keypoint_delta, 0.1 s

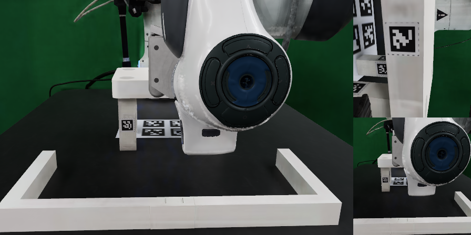R 29 96 521, -8 18 98, -2 -98 18, 53. Camera 232, 0 28 96, 100 -1 0

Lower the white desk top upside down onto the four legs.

R502500497497503500497494500
